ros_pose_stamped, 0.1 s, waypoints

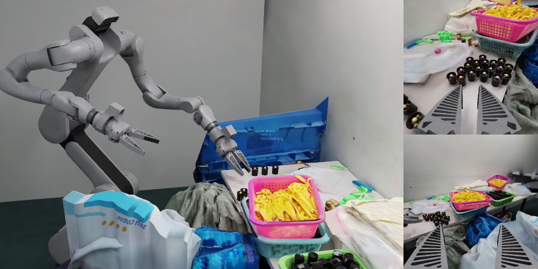R 340 -259 284, 93 1 -36, 1 -100 1, 119. L 626 96 74, 72 -33 -61, -45 -89 -4, 35. Camera 1068 -1665 907, -32 88 -34, 94 34 0
right_pose: {position: {x: 0.3399, y: -0.2593, z: 0.2843}, orientation: {x: -0.825, y: -0.007, z: -0.566, w: 0.000}}
right_gripper: {position: 0.1187}
left_pose: {position: {x: 0.6255, y: 0.0965, z: 0.0736}, orientation: {x: 0.870, y: -0.217, z: 0.434, w: 0.084}}
left_gripper: {position: 0.0353}

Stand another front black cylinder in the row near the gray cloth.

left_pose: {position: {x: 0.6324, y: 0.0777, z: 0.0736}, orientation: {x: 0.857, y: -0.288, z: 0.412, w: 0.113}}
left_gripper: {position: 0.0382}
